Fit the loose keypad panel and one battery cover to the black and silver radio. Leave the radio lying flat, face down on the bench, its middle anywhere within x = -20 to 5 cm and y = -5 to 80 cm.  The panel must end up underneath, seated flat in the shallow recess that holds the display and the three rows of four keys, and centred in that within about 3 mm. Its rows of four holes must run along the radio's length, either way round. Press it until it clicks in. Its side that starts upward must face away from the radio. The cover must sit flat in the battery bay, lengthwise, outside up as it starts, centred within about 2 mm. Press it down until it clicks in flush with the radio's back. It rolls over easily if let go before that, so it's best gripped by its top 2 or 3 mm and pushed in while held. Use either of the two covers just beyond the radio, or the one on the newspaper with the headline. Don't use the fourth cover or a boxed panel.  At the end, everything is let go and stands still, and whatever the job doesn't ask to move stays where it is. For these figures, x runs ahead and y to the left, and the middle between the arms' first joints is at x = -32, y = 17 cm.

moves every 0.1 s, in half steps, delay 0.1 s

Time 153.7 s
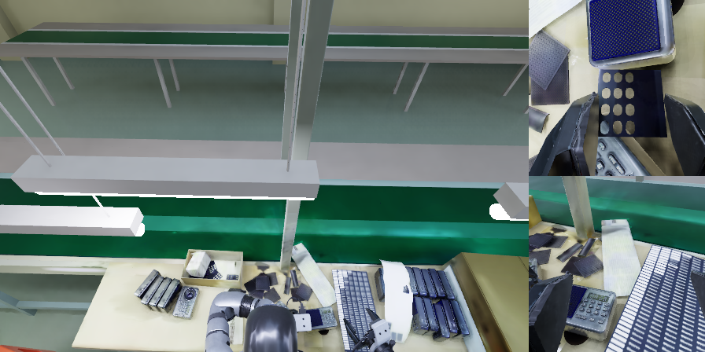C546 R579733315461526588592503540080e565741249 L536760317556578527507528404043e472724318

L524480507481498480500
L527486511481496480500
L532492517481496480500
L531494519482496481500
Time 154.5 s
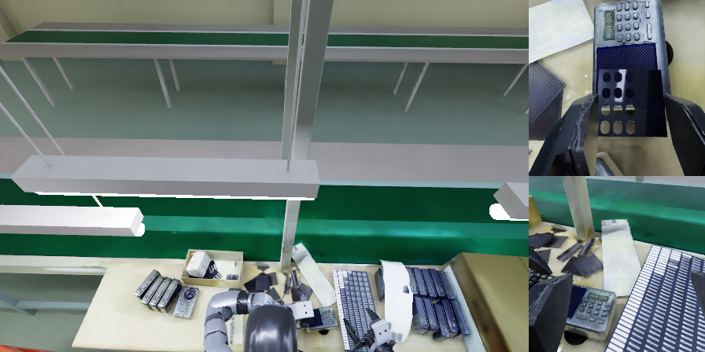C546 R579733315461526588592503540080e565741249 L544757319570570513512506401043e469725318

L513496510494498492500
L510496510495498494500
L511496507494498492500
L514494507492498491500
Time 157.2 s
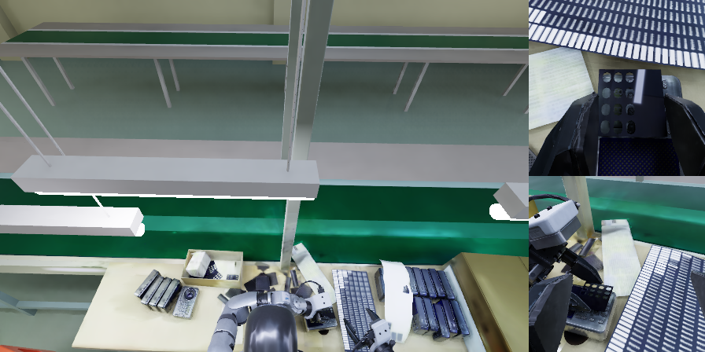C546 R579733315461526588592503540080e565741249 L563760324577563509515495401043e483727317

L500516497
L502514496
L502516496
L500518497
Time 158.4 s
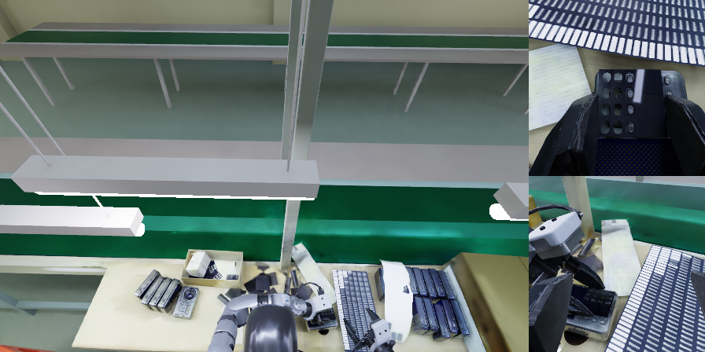C546 R579733315461526588592503540080e565741249 L564762323578562508515495401043e484728316

L496510498
L496508498
L495508497
L495508497
L496508498
L496508498
L496508498
L496508498
L496508498
L496508498
L496508498
L496508498500500503514
L496508498
L494508499
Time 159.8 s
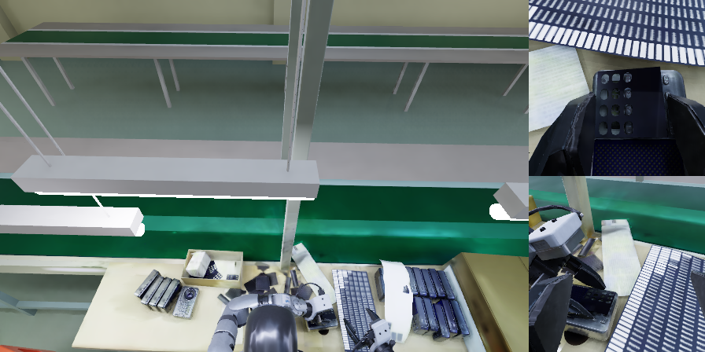C546 R579733315461526588592503540080e565741249 L564762323578562508514495401051e484728316

L493506504500498503494
L494506502501498502495
L496506501500500503494
L496504498
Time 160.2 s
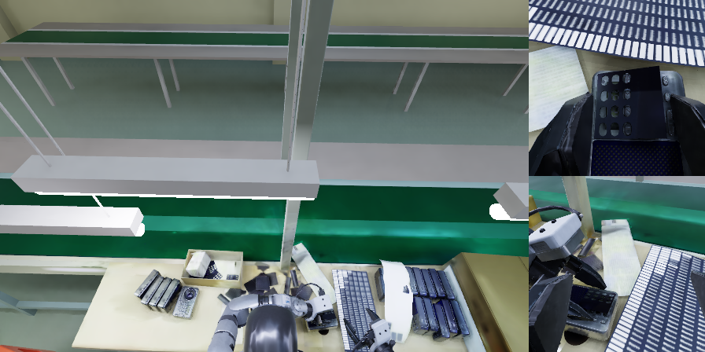C546 R579733315461526588592503540080e565741249 L564763323578562509515496401051e484728316

L496504498
L496504498
L496504498
L497504497
L497504497
L497504497
L496504498
L496504498
L497504497
L497504497
L496504498
L497504497
L497504497
L496504498
L497504497
L497504497
L497504497
L494490499
L493476501
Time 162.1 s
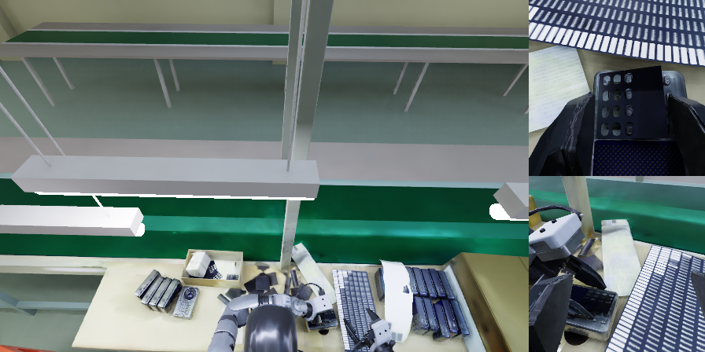C546 R579733315461526588592503540080e565741249 L564763323578562509515497401049e484728316

L494466502
L499458506
L507460505501498492500
L514462504503500487500
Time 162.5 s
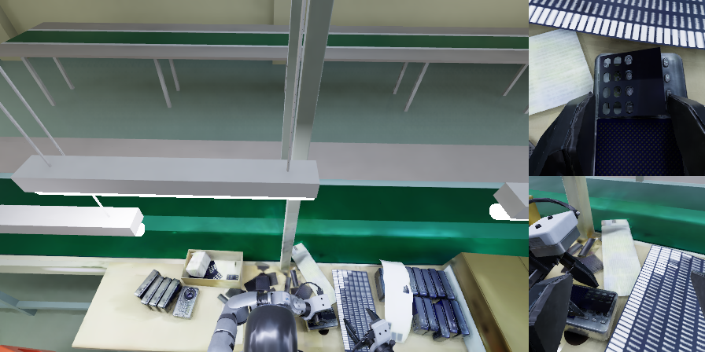C546 R579733315461526588592503540080e565741249 L560762323573568508514496401048e483727317

L517466502503500487469
L518468503503500487469
L517470504503500487482
L515474506501498489500
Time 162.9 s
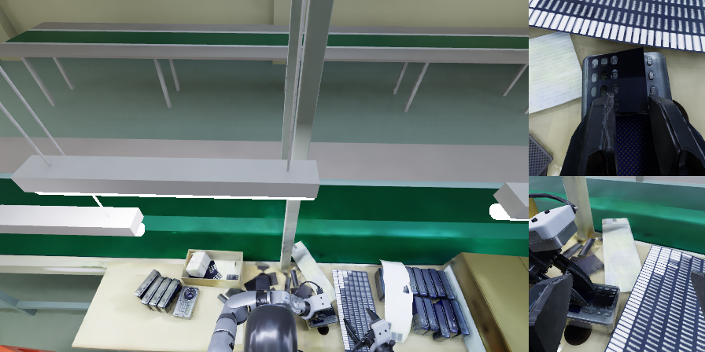C546 R579733315461526588592503540080e565741249 L560761323574567508514496401020e483726317

L514476504502498490500
L510482502502500493500
L507490499
L505504496
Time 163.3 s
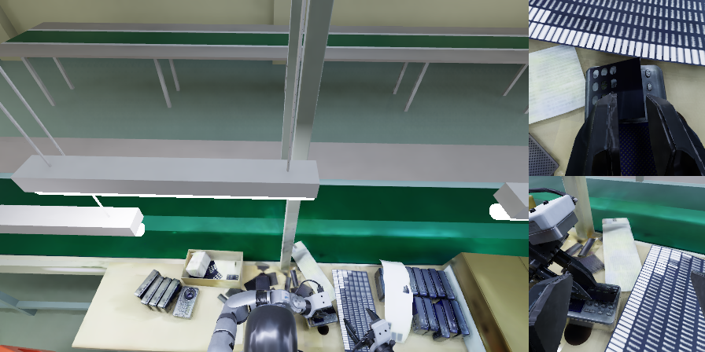C546 R579733315461526588592503540080e565741249 L562758324576564509515497401018e483726317

L502516499
L500518497
L499522498
L499520498
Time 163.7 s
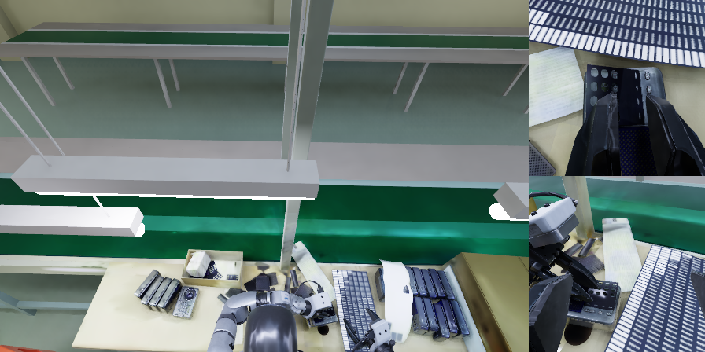C546 R579733315461526588592503540080e565741249 L562759324577563509515496401018e483727317

L499518498
L499516498
L499516498
L500516497
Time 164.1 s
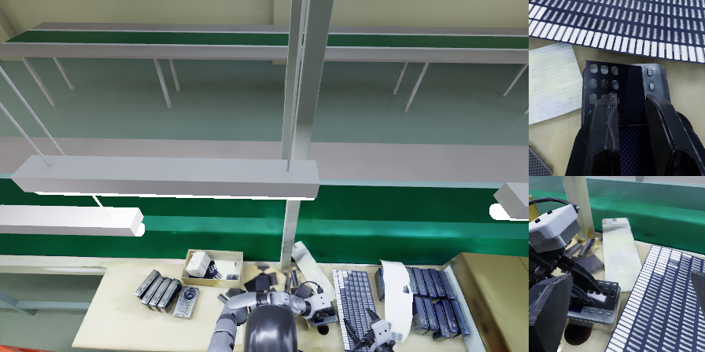C546 R579733315461526588592503540080e565741249 L562761324577563509515496401018e483727316

L499518496
L496522495
L495524497
L495522497
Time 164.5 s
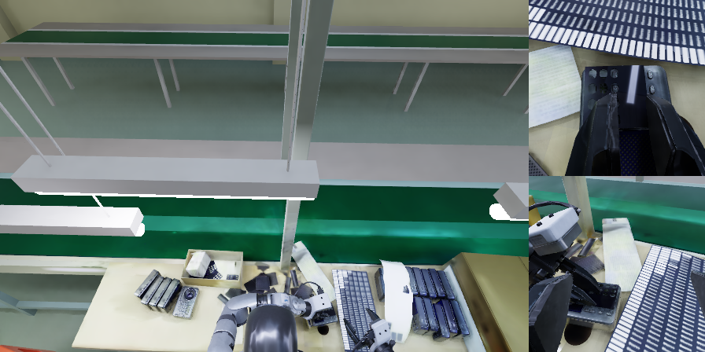C546 R579733315461526588592503540080e565741249 L563762324578561510515497401018e483728316

L492520496499500506500
L492518496
L492516496
L492516496498500507500
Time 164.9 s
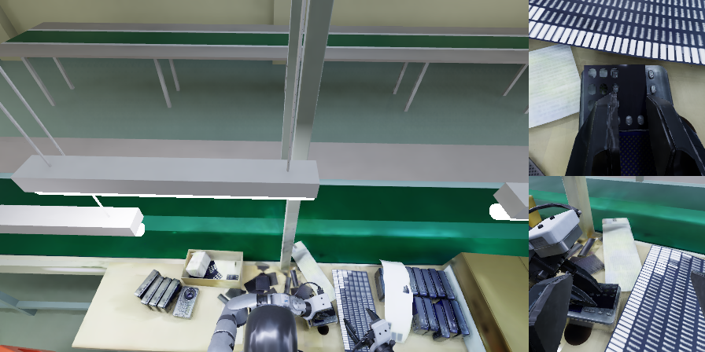C546 R579733315461526588592503540080e565741249 L563762324579561510515497401018e483728316

L492516496498500507500
L492516496498500507500
L493514498
L493512498
L496508498
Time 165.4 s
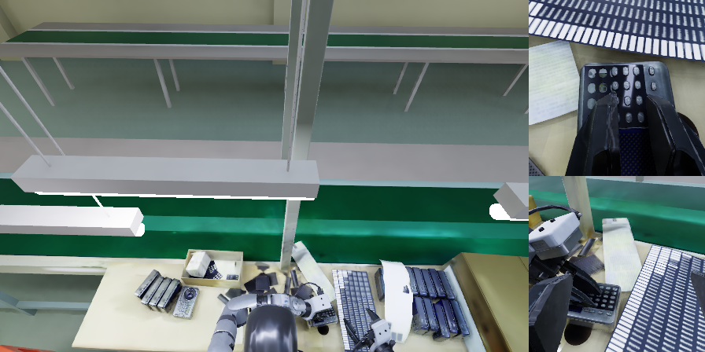C546 R579733315461526588592503540080e565741249 L563763324578562510515497401018e483728316

L496506498
L496506498
L496506498
L496506498
L496506498
L496506498
L496506498
L496506498
L496506498
L497494500500500500504
L498482501500500497500
L497476500500500497512
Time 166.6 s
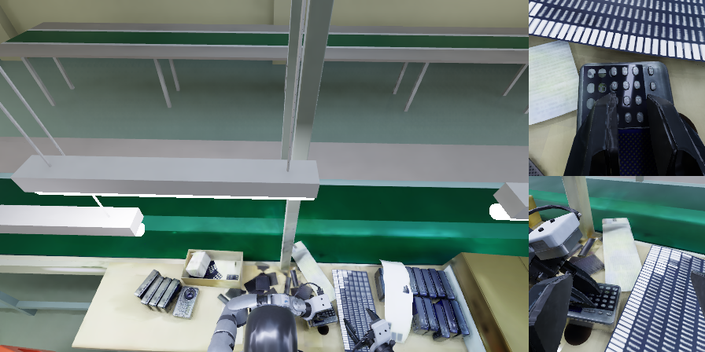C546 R579733315461526588592503540080e565741249 L563763324578562510515497401020e483728316

L496470501500498497510
L491472502503496500521
L488472505503494503517
L488474505504494505526
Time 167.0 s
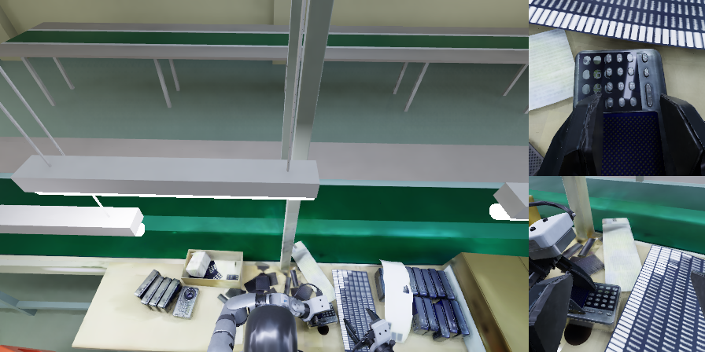C546 R579733315461526588592503540080e565741249 L560763322574566509515497401042e482728316

L488474505502494506518
L488474502504496505523
L488476502503496503515
L497476503502496499508
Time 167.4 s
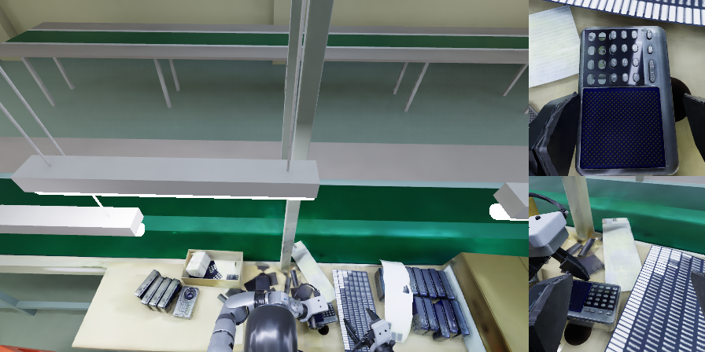C546 R579733315461526588592503540080e565741249 L555763322568573512518500402072e481727317

L501478504501498494500
L504480505504498492500
L505480503502498490500
L503484503502498490500
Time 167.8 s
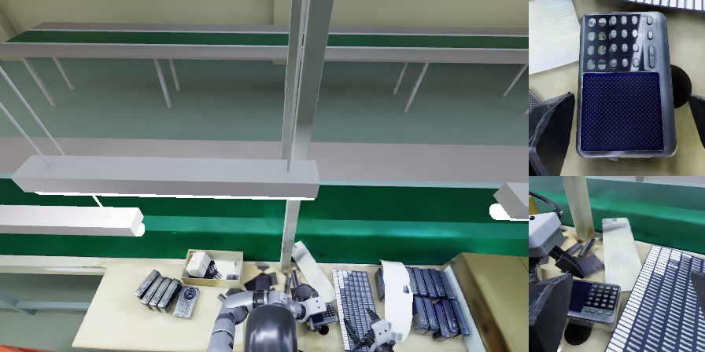C546 R579733315461526588592503540080e565741249 L553763322566574512518500402077e481727317

L503484503501498492500
L504484502502500490500
L507484505502498490500
L510482502502500490500
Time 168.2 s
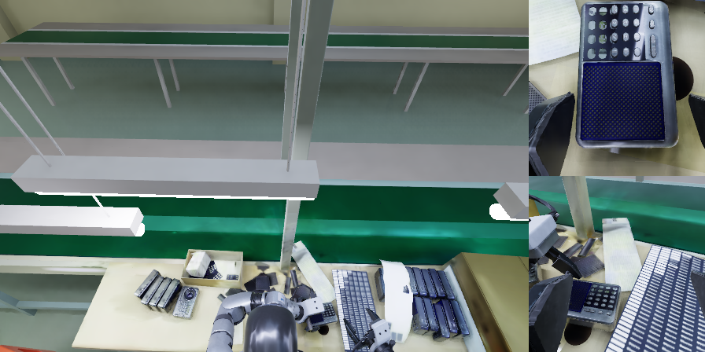C546 R579733315461526588592503540080e565741249 L551764322565575512519500402077e479727317

L512478505502498490500
L514478507502498490500
L514478507502498490500
L514478507502498490500
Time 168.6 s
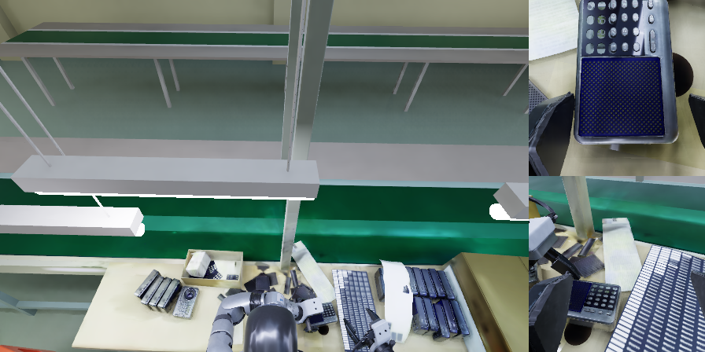C546 R579733315461526588592503540080e565741249 L551764321566574512519500402077e479728317

L512480505502500493500
L509486505
L504492502
hold
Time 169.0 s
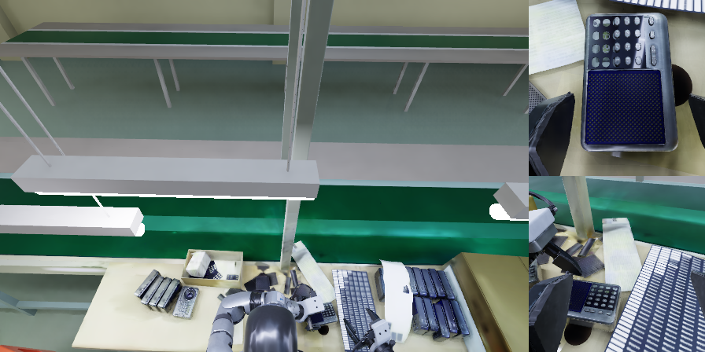C546 R579733315461526588592503540080e565741249 L553762322568572514519501402077e479727317

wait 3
L500506500499500498500
L501512502
L503520503
Re505486478 L498530507498498501500
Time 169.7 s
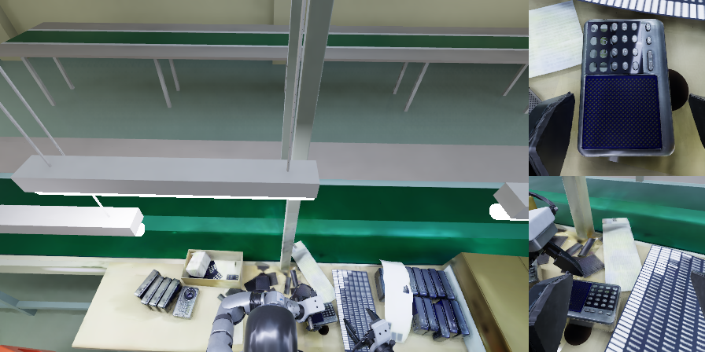C546 R579733315461526588592503540080e565741249 L553762322569571513519499402077e479728317

Re505482475 L498534504
L497536503
R498496504 L497528503
R500500500 L497518503
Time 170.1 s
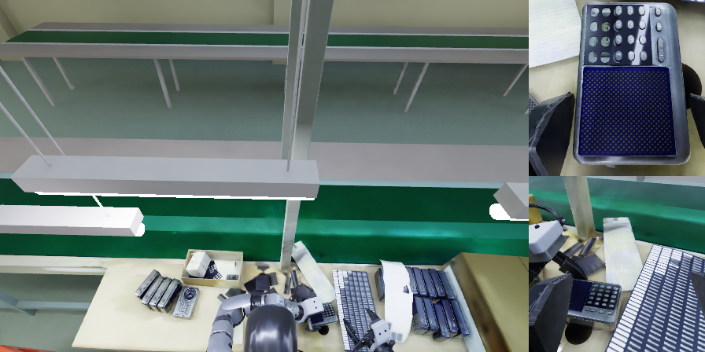C546 R579732315460526588591503540080e566739246 L553767322569571512520498402077e478729316

L497510503501500502460
Re503488485 L497508500501500502460
Re503490487 L497508500501500502460
L497508500501500502460
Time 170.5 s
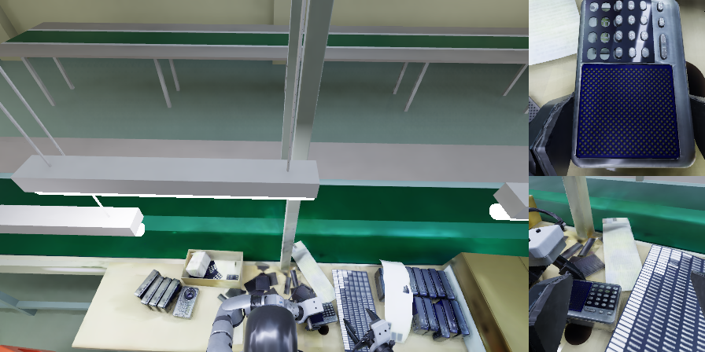C546 R579733315461527588592503540080e566739246 L554768323569571513520498402070e478730316

L496508498500500503460
L499496498502500499490
L503484500502500493490
L503480500502500493490
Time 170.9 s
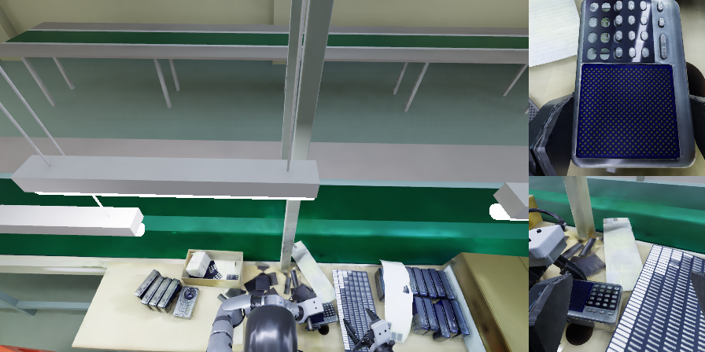C546 R579733315460526588592503540080e566738245 L554768323570570513519499402070e478730316

R498500501498498501500 L505470503505500493490
R497500503497496503500 L508460504509502492490
R496500501495496504500e514484491 L505456503511502494490
R496500501495496504500e512484490 L505456503509502492490
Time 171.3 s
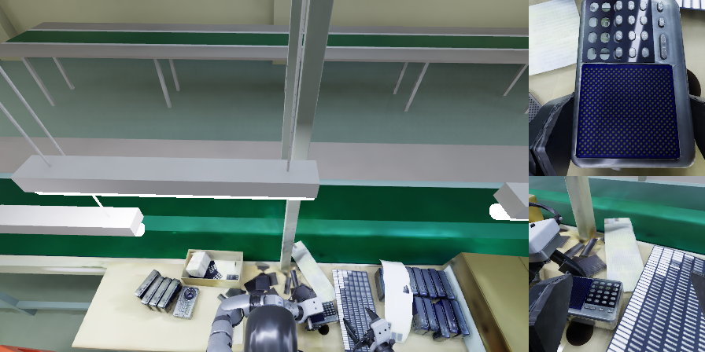C546 R578732315459527587591504541080e567737245 L554764323571569515519502402070e477729316

R488498505492492506500 L501456504516504494490
R484496508490488510500 L495458507525506495490
R484498506488488510500 L492462506526508497490
R482498507486486514500 L488466507530508496490
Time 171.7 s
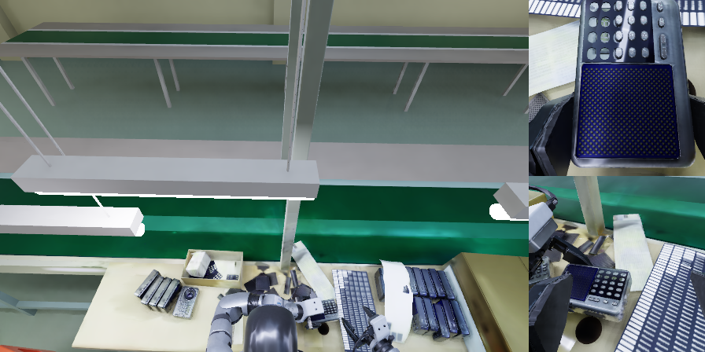C546 R576732316454530583588509546080e571735245 L553758323573566519516511402070e476727317

R479498509484484516500 L482468512537508495490
R482498507487488513500 L485476510530508496490
R482498507487488513500 L485474510533508496490
R481498508486486514500 L485472513537508495490
